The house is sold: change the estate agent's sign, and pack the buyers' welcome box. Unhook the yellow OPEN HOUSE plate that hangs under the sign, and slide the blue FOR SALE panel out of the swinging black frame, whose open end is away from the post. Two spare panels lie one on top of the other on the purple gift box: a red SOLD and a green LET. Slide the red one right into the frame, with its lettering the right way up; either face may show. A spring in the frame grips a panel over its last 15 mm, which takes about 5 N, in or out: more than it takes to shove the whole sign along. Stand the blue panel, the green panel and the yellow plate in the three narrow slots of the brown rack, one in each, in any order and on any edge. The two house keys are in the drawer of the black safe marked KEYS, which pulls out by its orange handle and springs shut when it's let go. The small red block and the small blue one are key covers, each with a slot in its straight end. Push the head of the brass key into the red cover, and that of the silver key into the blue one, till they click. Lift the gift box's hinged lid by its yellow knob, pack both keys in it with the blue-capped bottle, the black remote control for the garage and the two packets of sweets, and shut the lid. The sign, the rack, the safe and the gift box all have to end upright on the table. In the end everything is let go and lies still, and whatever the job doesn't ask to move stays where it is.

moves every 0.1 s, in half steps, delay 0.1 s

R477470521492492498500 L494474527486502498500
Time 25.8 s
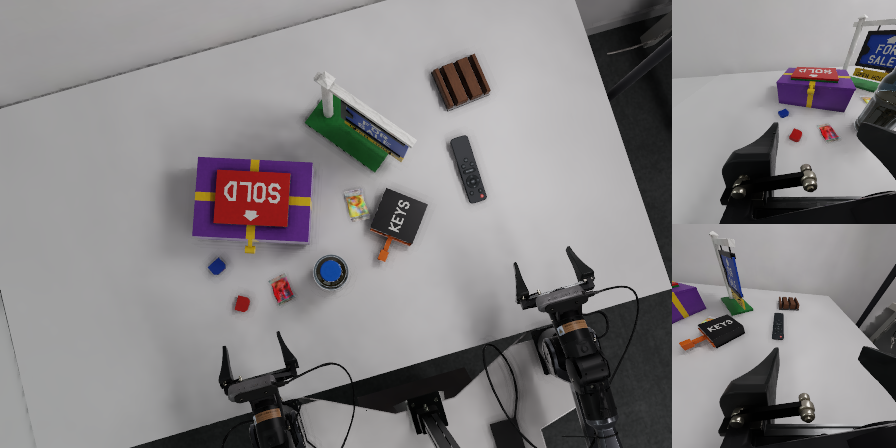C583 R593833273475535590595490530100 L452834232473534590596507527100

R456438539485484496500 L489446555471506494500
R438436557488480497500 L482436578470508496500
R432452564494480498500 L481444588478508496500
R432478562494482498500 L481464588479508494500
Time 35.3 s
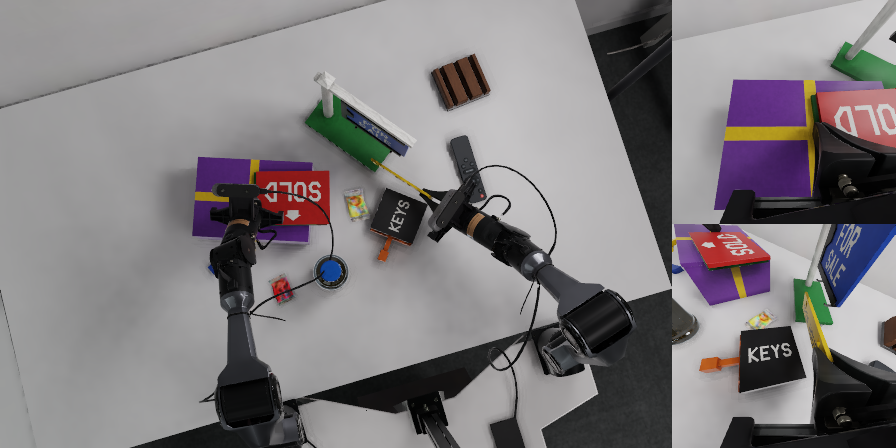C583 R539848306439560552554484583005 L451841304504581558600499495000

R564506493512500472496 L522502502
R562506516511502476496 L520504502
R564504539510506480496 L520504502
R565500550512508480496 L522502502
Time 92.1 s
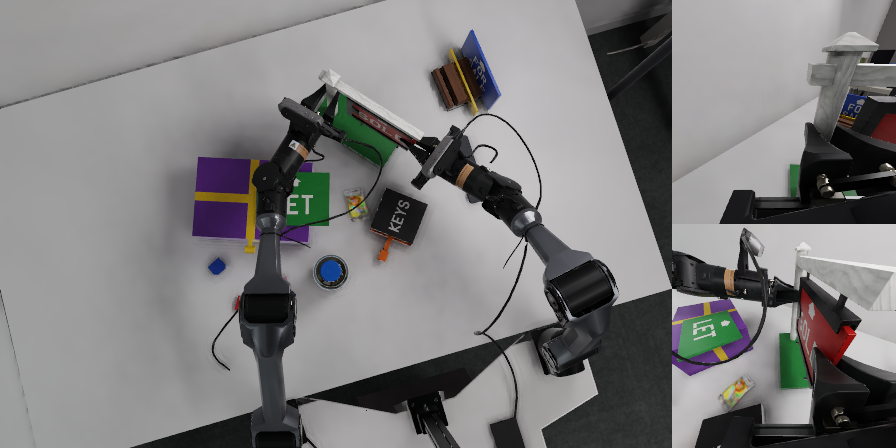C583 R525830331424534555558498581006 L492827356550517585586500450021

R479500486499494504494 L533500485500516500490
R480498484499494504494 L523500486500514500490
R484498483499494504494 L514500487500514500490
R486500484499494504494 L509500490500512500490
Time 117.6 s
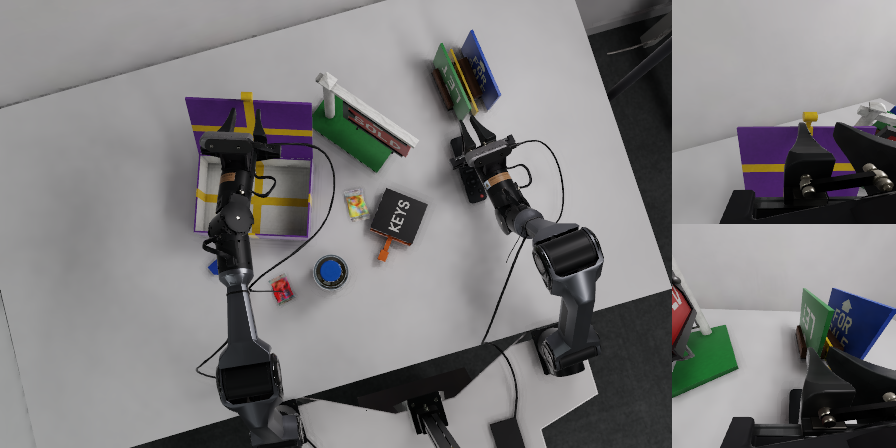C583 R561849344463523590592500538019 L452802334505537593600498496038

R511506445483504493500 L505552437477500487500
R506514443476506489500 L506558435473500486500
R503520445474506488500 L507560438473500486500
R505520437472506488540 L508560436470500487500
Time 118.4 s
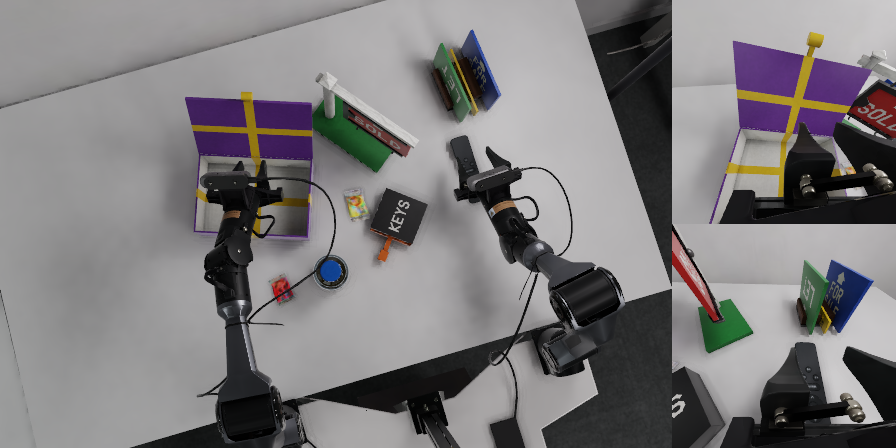C583 R564850325471548583594499534063 L453818313510561579598483501038

R514518421469502491500 L502554434470496487500
R517526419467500491500 L503554432470496489530
R515532417467500491500 L504554428468496489530
R514534423469498491500 L505550433469496491517
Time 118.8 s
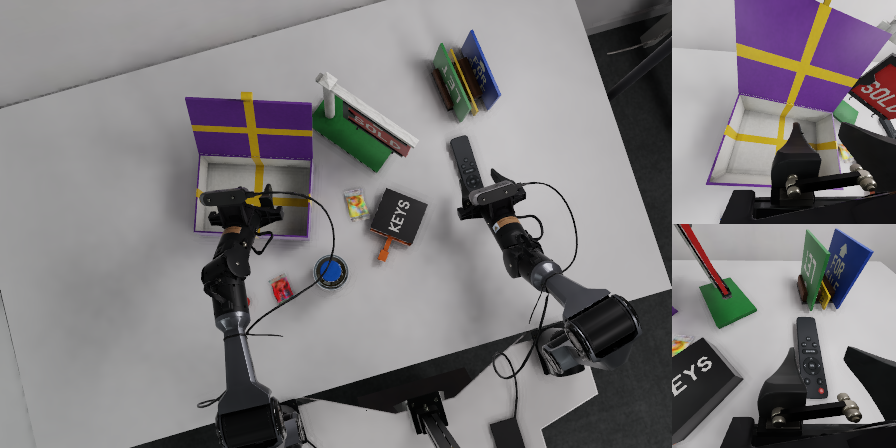C583 R566852313474562574594500533063 L454825302513571569597476507066

R510524449479500494500 L503550430467494491500
R506514473488500497500 L504552426467494491500
R502508486 L503548432469494491500
R501506490 L506550429469494491500
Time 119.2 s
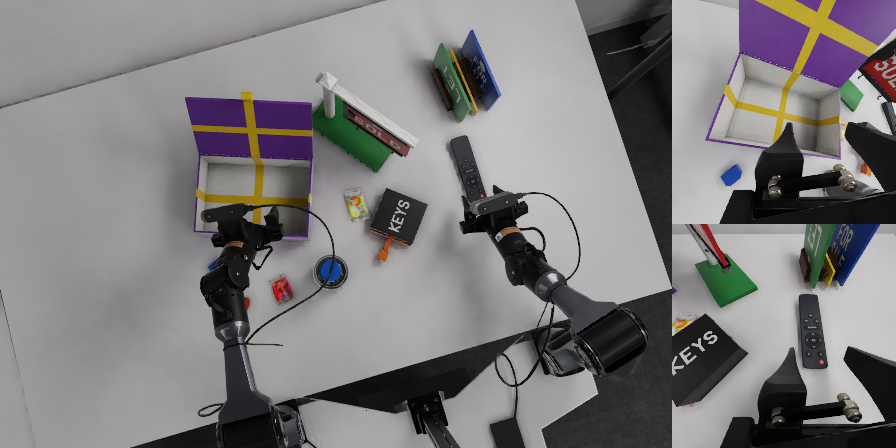C583 R567854307476568569595500532063 L455832291515581557595472514068

R501506490 L507550425465494490500
R500506492 L507544431469496493500
R500504492 L508546429467494493500
R499502496 L509548424465494492500
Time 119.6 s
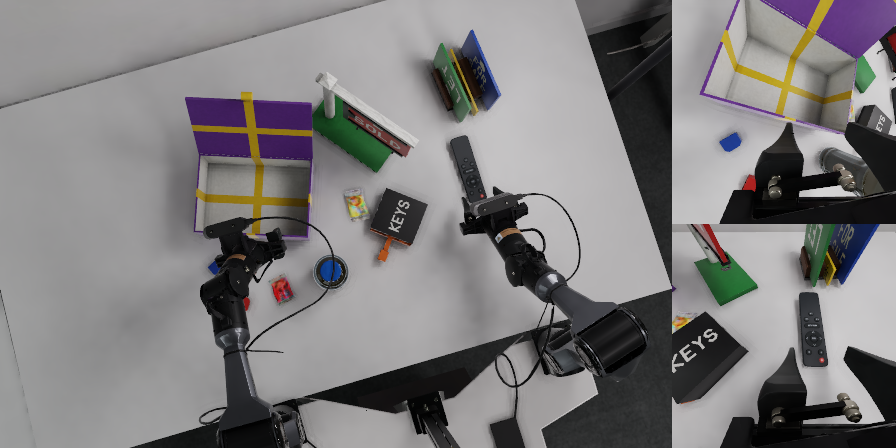C583 R567855307476569569595500533063 L456838281517588544593471522068

L509542432469494493500
L512542429469494493500
L514540429468494495500
L513540431468494495500
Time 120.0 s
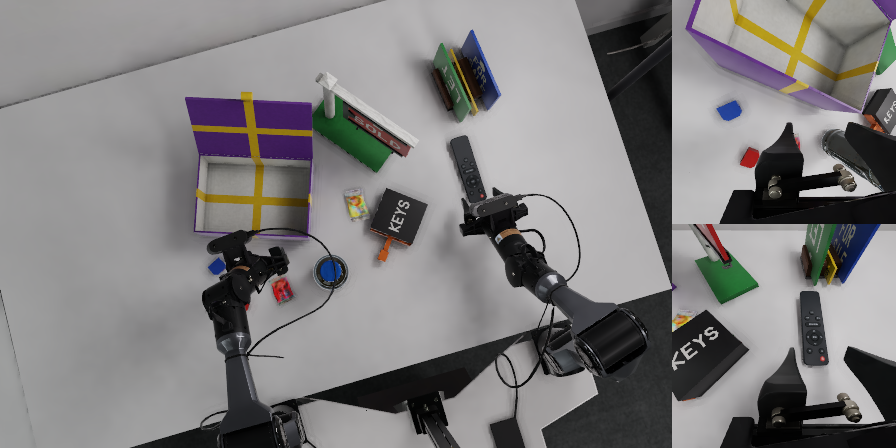C583 R567855306476569568594500533063 L458844270520593531591471530068

L508530450478496498500
L508524459480498498500
L509522461482500497500
L511522462482500497500
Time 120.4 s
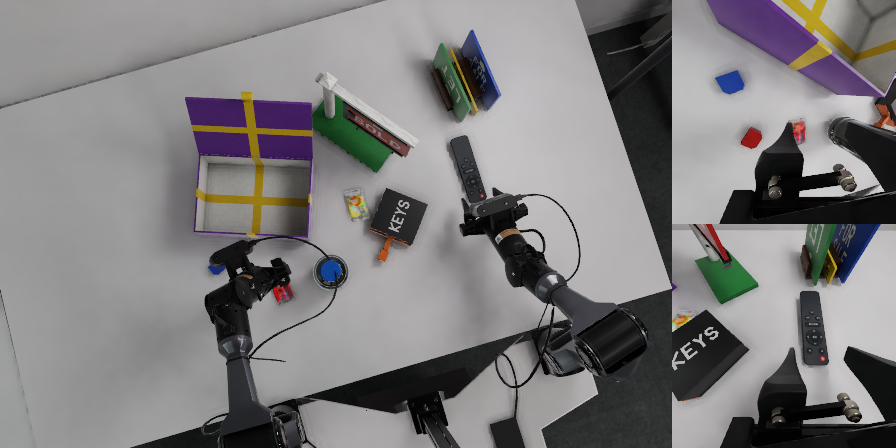C583 R567855306476569568594500533063 L459848264520595522589472536068

L512522464482500497500
L509518469485500500500
L508516471485500500500
L508516471487500501500
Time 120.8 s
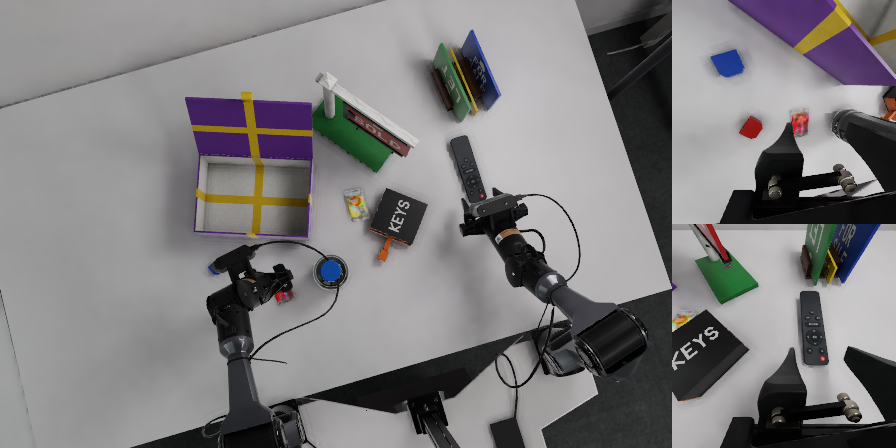C583 R567855306476569568594500533063 L460850260522596517588473539068

L508514473488500499500
L508514473488500499500
L506512479490502499500
L505510483492502500500
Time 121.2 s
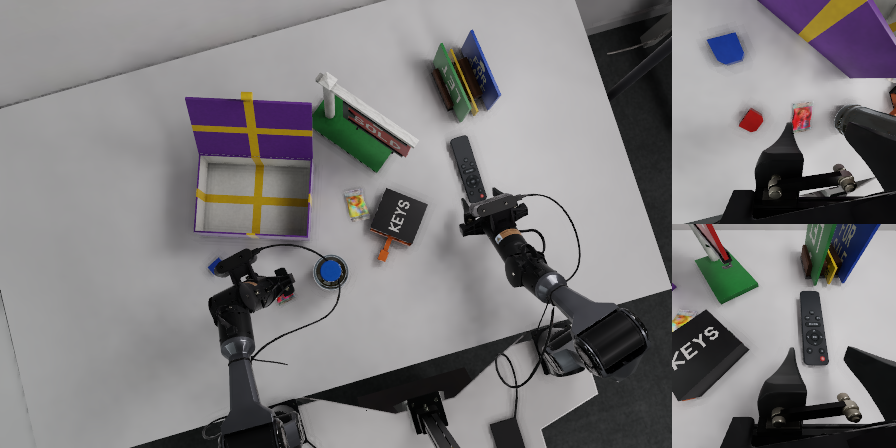C583 R567855306476569568594500533063 L461851258522596514588474540068

L502508486493502502500
L501508488493502502500
L501508488494502500500
L503506488494502500500
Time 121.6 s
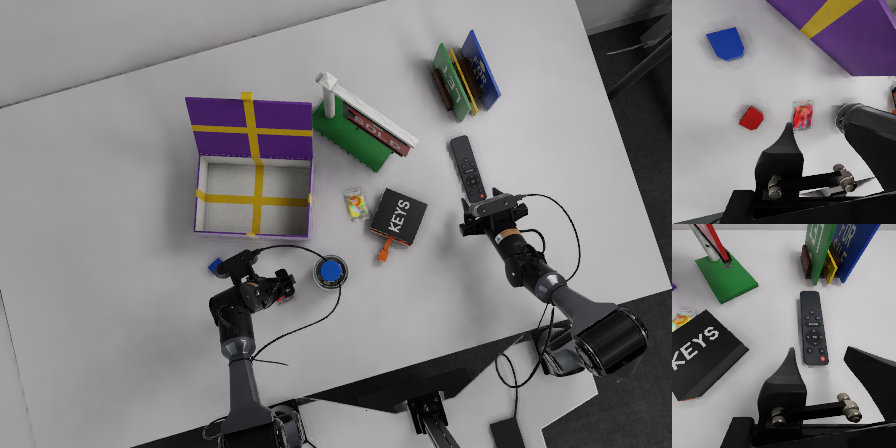C583 R567855306476569568594500533063 L461851257522597513588475541068

L503506490494502500500
L502504494
L501504496
hold
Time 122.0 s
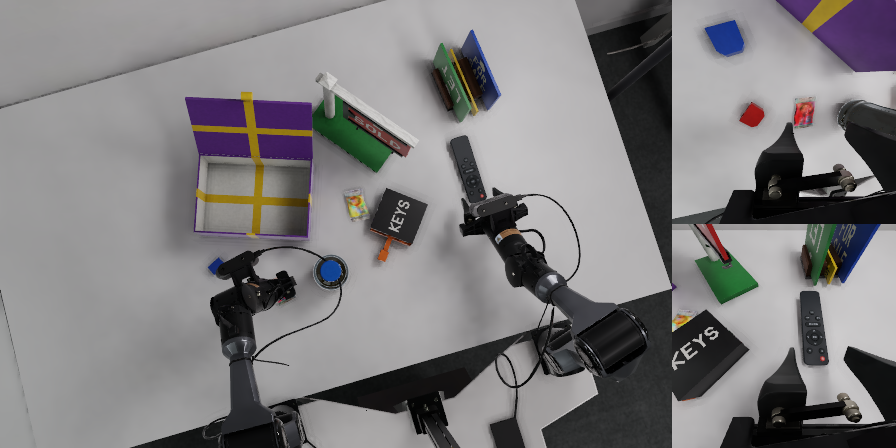C583 R567855306476569568594500533063 L461851256522597511588476540068

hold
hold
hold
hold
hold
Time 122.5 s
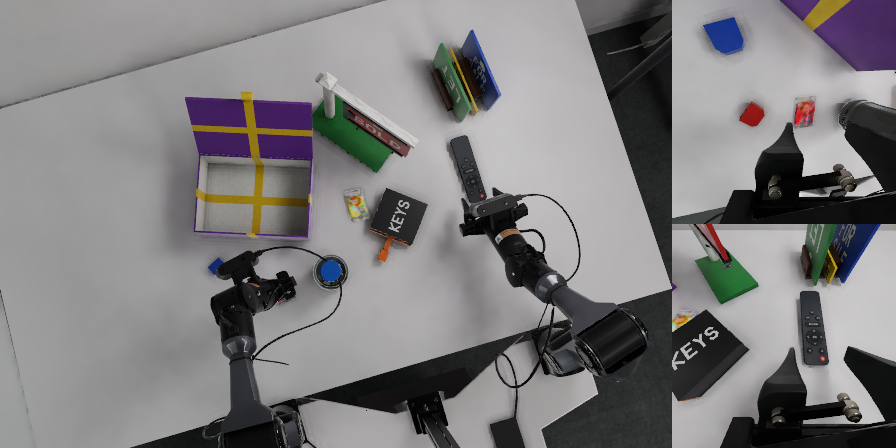C583 R567855306476569568594500533063 L462852256522597510588476541068

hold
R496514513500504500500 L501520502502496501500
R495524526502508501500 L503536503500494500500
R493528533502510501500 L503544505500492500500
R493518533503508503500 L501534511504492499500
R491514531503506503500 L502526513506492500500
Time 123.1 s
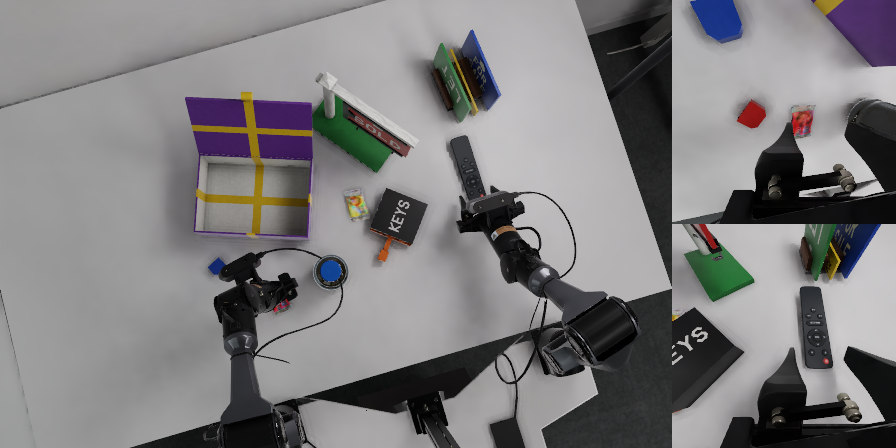C583 R567859309479570568595500530063 L462858254522597508587477543068

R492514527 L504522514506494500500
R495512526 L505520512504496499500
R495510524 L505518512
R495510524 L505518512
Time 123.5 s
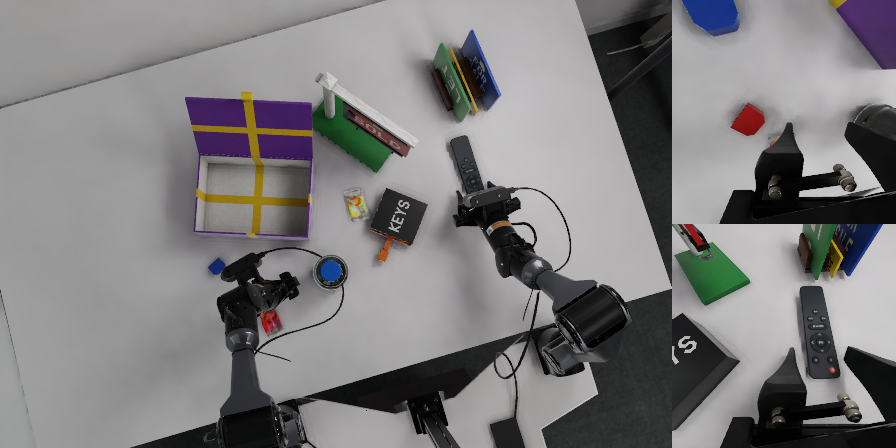C583 R566862311479570569596500529063 L463861255522597509587477544068

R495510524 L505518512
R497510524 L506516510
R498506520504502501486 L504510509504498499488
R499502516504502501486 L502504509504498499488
